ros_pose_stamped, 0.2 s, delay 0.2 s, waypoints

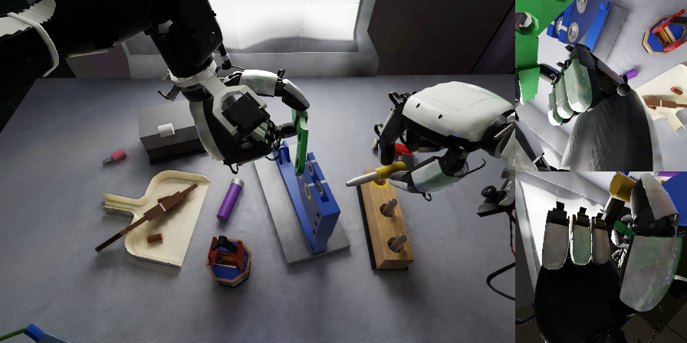R 414 -147 135, -9 79 -60, -97 -21 -13, 14, tips 47 91 67, 47 52 70, 23 73 8, 36 71 -7, 49 71 -22. L 488 -22 171, 42 -85 -32, -32 19 -93, 20, tips 28 -96 75, 28 -48 77, 18 -73 13, 35 -70 1, 50 -70 -13. Camera 166 30 500, 57 2 -82, -2 -100 -4
right_pose: {position: {x: 0.4136, y: -0.1472, z: 0.1352}, orientation: {x: -0.714, y: 0.539, z: 0.306, w: 0.325}}
right_gripper: {position: 0.0137}
right_thumb: {thumb_x: 0.0474, thumb_y: 0.0908, thumb_z: 0.0671}
right_index: {index_x: 0.0472, index_y: 0.0516, index_z: 0.0702}
right_middle: {middle_x: 0.0232, middle_y: 0.0727, middle_z: 0.0084}
right_ring: {ring_x: 0.0363, ring_y: 0.0714, ring_z: -0.0073}
right_little: {little_x: 0.0490, little_y: 0.0712, little_z: -0.0217}
left_pose: {position: {x: 0.4882, y: -0.0215, z: 0.1709}, orientation: {x: -0.266, y: 0.769, z: -0.577, w: 0.073}}
left_gripper: {position: 0.0199}
left_thumb: {thumb_x: 0.0282, thumb_y: -0.0960, thumb_z: 0.0747}
left_index: {index_x: 0.0277, index_y: -0.0481, index_z: 0.0772}
left_middle: {middle_x: 0.0178, middle_y: -0.0732, middle_z: 0.0126}
left_ring: {ring_x: 0.0347, ring_y: -0.0701, ring_z: 0.0012}
left_little: {little_x: 0.0504, little_y: -0.0704, little_z: -0.0132}

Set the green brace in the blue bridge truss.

right_pose: {position: {x: 0.4140, y: -0.1477, z: 0.1346}, orientation: {x: -0.713, y: 0.539, z: 0.307, w: 0.326}}
right_gripper: {position: 0.0000}
right_thumb: {thumb_x: 0.0475, thumb_y: 0.0917, thumb_z: 0.0673}
right_index: {index_x: 0.0472, index_y: 0.0513, index_z: 0.0704}
left_pose: {position: {x: 0.4863, y: -0.0182, z: 0.1685}, orientation: {x: -0.403, y: 0.718, z: -0.567, w: 0.026}}
left_gripper: {position: 0.0000}
left_index: {index_x: 0.0277, index_y: -0.0482, index_z: 0.0772}
